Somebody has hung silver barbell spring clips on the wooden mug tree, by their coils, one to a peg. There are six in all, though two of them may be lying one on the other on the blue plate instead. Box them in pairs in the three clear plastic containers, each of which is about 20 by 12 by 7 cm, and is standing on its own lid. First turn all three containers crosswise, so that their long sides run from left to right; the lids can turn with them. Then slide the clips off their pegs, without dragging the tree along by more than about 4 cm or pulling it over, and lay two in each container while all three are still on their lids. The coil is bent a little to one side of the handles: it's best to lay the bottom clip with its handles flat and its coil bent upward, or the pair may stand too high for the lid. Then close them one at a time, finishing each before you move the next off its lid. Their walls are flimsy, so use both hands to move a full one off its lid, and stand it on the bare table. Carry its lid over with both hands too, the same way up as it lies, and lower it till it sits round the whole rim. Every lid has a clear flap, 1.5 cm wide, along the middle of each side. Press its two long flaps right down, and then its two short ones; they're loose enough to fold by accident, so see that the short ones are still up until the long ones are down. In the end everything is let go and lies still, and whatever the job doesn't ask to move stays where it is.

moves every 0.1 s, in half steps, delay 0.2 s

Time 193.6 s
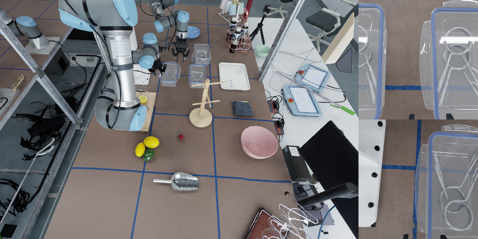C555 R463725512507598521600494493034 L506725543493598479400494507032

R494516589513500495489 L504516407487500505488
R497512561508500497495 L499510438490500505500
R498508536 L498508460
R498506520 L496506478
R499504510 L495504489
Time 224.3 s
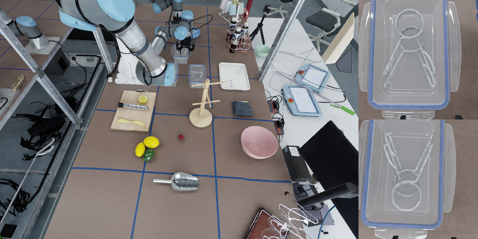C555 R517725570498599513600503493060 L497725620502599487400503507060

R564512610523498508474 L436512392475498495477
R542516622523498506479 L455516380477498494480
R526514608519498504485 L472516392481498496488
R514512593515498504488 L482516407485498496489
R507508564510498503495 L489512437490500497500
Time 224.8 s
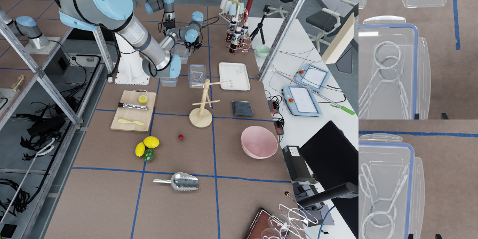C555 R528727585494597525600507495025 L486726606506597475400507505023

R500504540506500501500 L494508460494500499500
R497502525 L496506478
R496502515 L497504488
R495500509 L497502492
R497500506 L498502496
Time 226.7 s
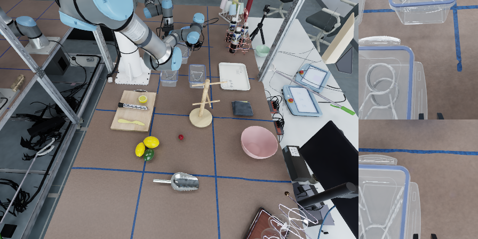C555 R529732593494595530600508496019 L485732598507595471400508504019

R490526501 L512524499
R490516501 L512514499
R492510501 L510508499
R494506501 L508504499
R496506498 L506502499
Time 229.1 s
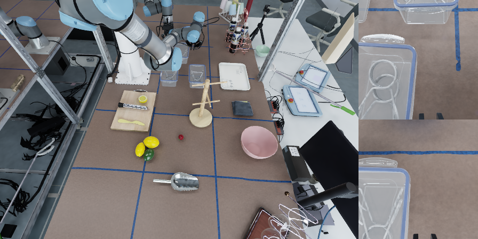C555 R529727591494595529599510488019 L485727601507596471400506495019

R480494375486604516500 L529494622509398523500
R474496368484614518500 L536496625509390525500
R457498384484618518500 L550498609509384527500
R441500400482622518500 L562500592509382527500
R424502428482622518500 L579500564509380527500
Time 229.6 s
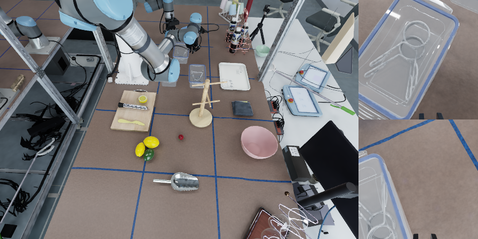C555 R526726574500597524580515442019 L489726618508598479414496449019

R410502449482624520500 L592502546511380529500
R404504466484618518500 L596502528509386527500
R405504476484612518500 L594500518509392525500
R418504483487594513500 L582502511508410521500
R430504488489578511500 L569502509506426517500
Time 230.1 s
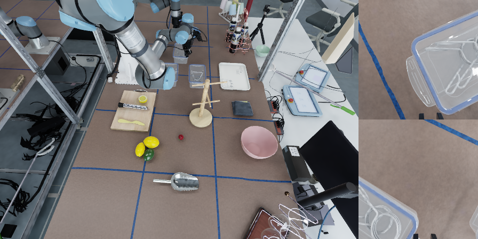C555 R514726565502599514528513405019 L501726626503599488460490409019

R451510491493554507500 L549508505505448511500
R469516493494536505500 L532514502503466508500
R483514496496520502500 L518514502502482504500
R491512495498510502500 L510510501500490502500
R498508496 L504506502
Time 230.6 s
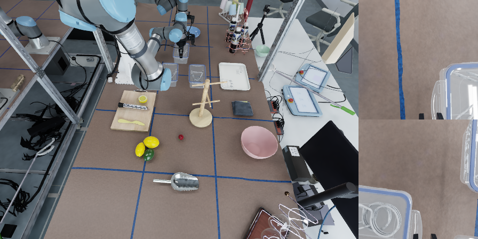C555 R506727564501600509497509401019 L509727627500600491490491401019

R500506496
R500504496
R500502496
R502502496
hold
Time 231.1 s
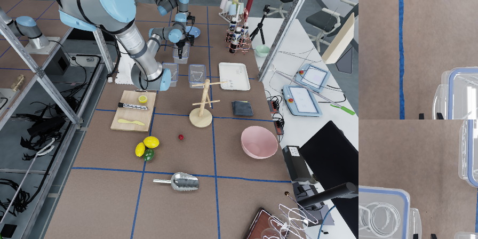C555 R505728564500600509493509401019 L510728627499600491493491401019

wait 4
R498508502500502500500 L502510500500502500500
R494520501500504500500 L504522500500504500500
R494530501 L504532498
R492540501 L504538496
R492544503 L501540494
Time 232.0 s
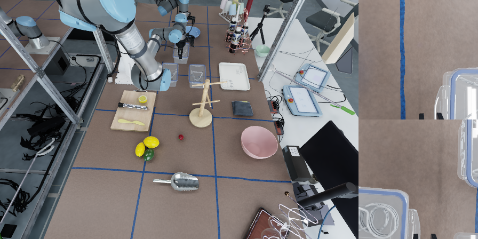C555 R505730564501600509492509401019 L510730627499600491493491401019

R494544505 L499540494
R495536509 L499532490
R497528512 L498526486
R497518510 L498516486
R497510510 L499510488
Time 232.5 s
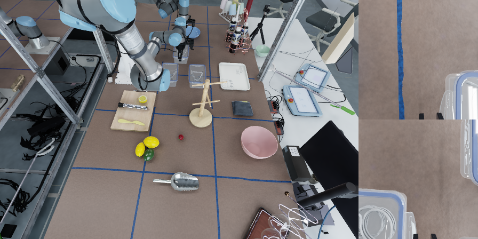C555 R504736564501600509491509401019 L510735627499600491492491401019

R497504508 L499506492
R497502506 L499502494
R497502506 L498502496
R497500506 L498500496
R497498506 L498500496
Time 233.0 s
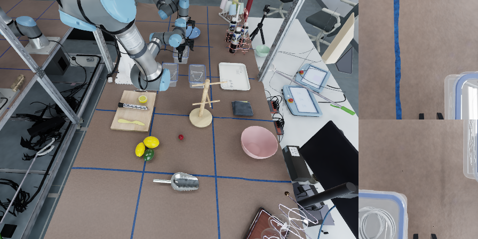C555 R505737565500600508491508401019 L511736626499600491492491401019

R496498504 L498500496
R496496504 L498498496
R496496504 L498498496
R496496504 L500498496
R496496504 L500498496
R496496504 L500498496
R496496504 L498498496
R498488496 L500490504
R499478490 L501480510
R498452484 L502454514
R498432480 L502430518
R505410457500500500518 L508406537500500500518
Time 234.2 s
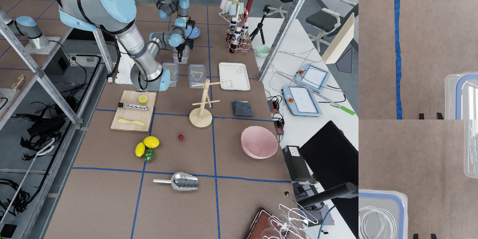C555 R504735565500600509492509401019 L510735626499600491492491401019

R509394437500500500518 L512390557500500500518
R514374408500500500540 L521372586500500500540
R519362383498500500540 L528358608500500500540
R519364377498500500540 L531362613500500500540
R519372379498502500540 L528368612500500500540
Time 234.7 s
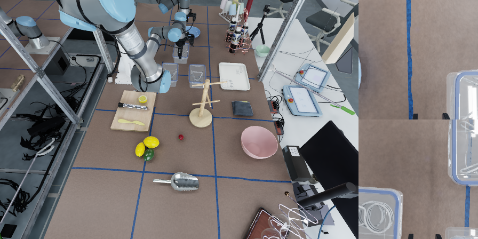C555 R505720557500600509492509401037 L513720634499600491492491401037

R515396400500502500538 L524392592500500500535
R513418420500502500528 L518416572500500500528
R508446445500500500520 L511444547500500500515
R506468465500500498512 L505466530500500500511
R504484477 L502480516
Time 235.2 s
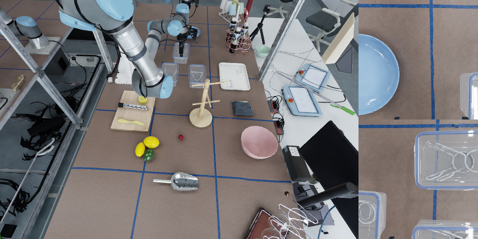C555 R507704543500600509491509401085 L517704648499600491491491401086

R502492486 L501490508
R503496490 L500494504
R503498492 L500496504
R503500494
R502500496
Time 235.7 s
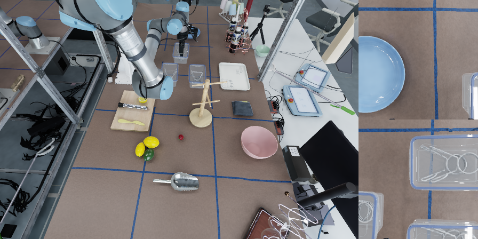C555 R507702540501600509491509401087 L517701650499600491491491401087

hold
hold
hold
hold
hold
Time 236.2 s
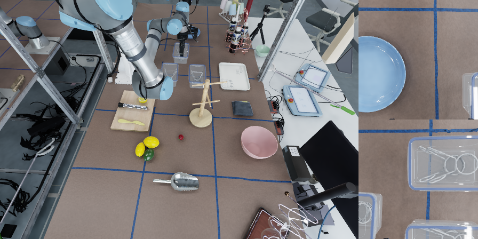C555 R508702540501600509491509401087 L517701650499600491491491401087

hold
hold
hold
hold
hold
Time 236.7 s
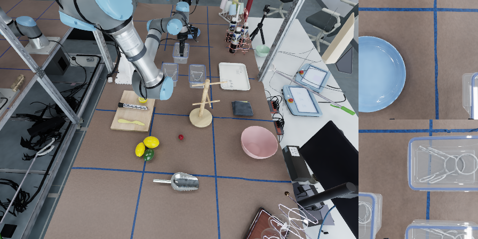C555 R508702540501600509491509401087 L517701650499600491491491401087

hold
hold
hold
hold
hold
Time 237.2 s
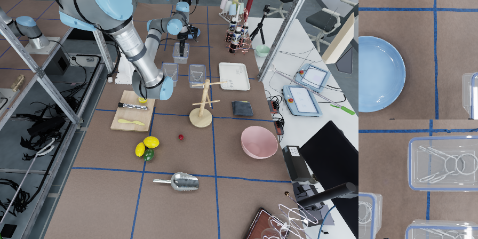C555 R508702540501600509491509401087 L517701650499600491491491401087

done
